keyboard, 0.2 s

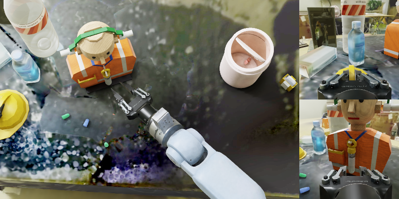R -96 1150 409, -64 34 69, 73 0 68, 31. L -449 1172 359, 33 34 88, 94 0 -35, 14. Camera 1231, 0 95 31, 100 0 0

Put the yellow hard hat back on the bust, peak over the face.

L> r12 x14
